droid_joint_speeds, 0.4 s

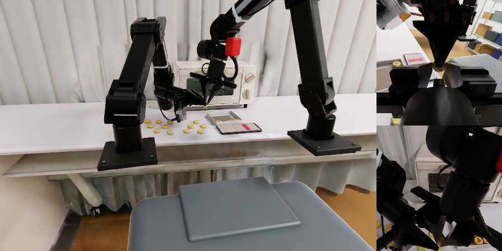R joints 32 109 75 -51 -17 64, 271 -6 116, -12 27 -96, 52 84 17, 8. L joints -17 146 94 -91 69 -46, 275 1 108, -52 -84 -17, -85 48 23, 25. Camera -470 174 352, 91 -14 -40, -15 -99 0

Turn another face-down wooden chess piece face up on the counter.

[-0.01, 0.00, 0.02, -0.03, -0.01, -0.01, 0.73, 0.00, 0.00, 0.00, 0.01, 0.00, 0.00, 0.76]
